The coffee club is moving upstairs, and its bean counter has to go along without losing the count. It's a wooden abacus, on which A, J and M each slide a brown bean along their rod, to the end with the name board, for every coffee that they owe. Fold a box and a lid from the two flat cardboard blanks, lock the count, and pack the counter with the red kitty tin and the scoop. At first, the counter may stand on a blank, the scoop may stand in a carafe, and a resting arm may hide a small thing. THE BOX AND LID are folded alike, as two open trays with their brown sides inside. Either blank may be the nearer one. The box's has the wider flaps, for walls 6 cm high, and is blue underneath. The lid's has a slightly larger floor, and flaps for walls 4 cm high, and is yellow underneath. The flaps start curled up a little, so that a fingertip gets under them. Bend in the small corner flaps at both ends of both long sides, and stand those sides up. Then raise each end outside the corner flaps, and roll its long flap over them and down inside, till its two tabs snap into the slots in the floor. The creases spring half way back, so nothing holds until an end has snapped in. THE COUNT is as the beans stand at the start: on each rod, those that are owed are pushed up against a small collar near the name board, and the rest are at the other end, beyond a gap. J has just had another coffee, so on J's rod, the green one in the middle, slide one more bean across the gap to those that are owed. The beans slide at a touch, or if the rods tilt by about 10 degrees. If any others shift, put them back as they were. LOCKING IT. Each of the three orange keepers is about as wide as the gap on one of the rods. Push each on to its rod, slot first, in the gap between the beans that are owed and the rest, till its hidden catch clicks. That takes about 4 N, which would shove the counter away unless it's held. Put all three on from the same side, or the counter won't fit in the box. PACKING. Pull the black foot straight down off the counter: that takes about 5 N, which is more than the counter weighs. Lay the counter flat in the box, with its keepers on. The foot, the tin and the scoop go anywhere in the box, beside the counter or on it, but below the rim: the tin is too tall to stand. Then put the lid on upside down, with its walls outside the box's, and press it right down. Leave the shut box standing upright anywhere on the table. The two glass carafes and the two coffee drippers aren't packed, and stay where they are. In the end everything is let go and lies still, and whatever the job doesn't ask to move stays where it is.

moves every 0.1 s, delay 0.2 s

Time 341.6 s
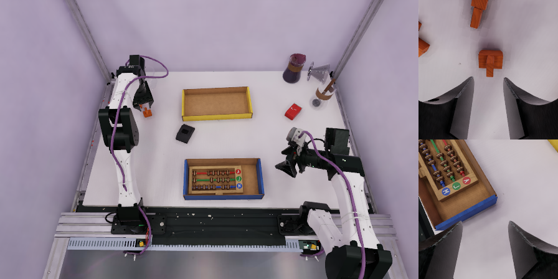C560 R559700347422548540548504588058 L423727423483594530593505537038

L502491502501501497500
L502491502501501497500
L502491502502501497500
L502491502502501497500
L502491501501500497500
L502491501501500497500
L502491501502500497500
L502491502502500497500
L502491502502500497500
L502491502502500497500
L502491502502500497500
L502491502502500497500
L502491502502500497500
L501491502
